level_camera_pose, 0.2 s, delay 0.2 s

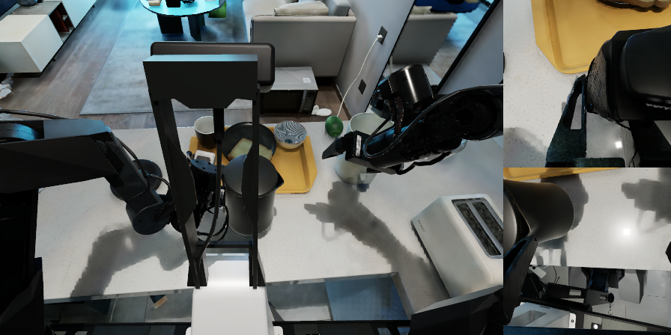R 205 408 338, -28 87 40, 94 33 -7, 101. L -101 542 382, 6 59 80, 98 11 -16, 21. Camera 708, 1 78 62, 100 -2 0
R551602334472587540594533493101 L475636346506559580598511484021

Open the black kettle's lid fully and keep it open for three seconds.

R536607339466590525592538490101 L478643345508559581598511482000
